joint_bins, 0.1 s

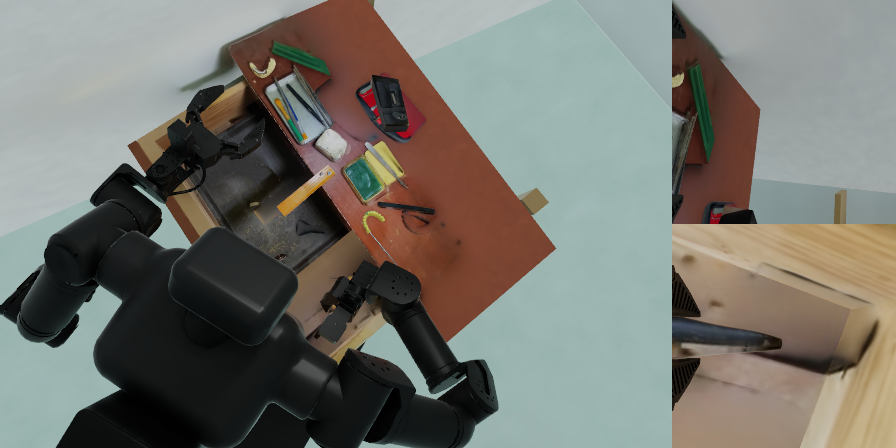R joints -11 -50 65 -106 48 -32 77, 75 -160 18, -35 1 -94, 4 100 -1, 33. L joints 47 14 10 -142 14 16 -3, 376 238 297, 95 -14 -28, -14 -99 -1, 108. Camera 159 -119 1539, 7 5 -100, 52 -85 0

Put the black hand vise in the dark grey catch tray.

128 128 128 127 128 128 128 0 128 128 128 128 128 128 128 255
